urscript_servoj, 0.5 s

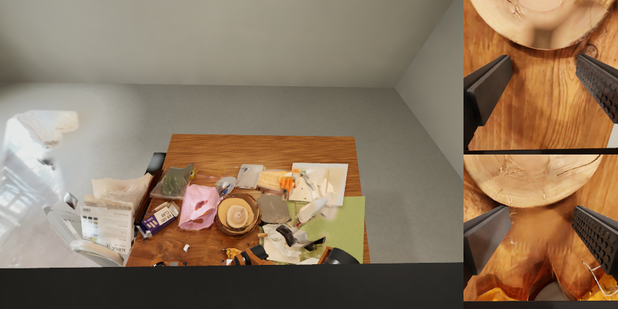R joints 124 -114 -136 2 33 32 -66, 231 38 16, 1 21 -98, 100 -1 1, 58. L joints -82 -87 143 -62 -3 45 40, 223 178 9, 0 -19 -98, -100 0 0, 62. Torso joints 353. Base. Camera 57 1 1109, 62 -1 -78, -1 -100 0
servoj([2.1696, -1.9932, -2.3719, 0.0341, 0.5770, 0.5618, -1.1555]) # right
rq_move(50) # right
servoj([-1.4330, -1.5135, 2.4932, -1.0768, -0.0589, 0.7927, 0.6970]) # left
rq_move(38) # left
set_torso([0.353])
set_base([0.000, 0.000, 0.0000])

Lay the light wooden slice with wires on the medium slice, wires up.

servoj([2.1617, -1.9844, -2.1935, 0.0586, 0.3955, 0.5334, -1.1652]) # right
rq_move(45) # right
servoj([-1.4320, -1.5135, 2.4932, -1.0799, -0.0589, 0.7928, 0.6971]) # left
rq_move(44) # left
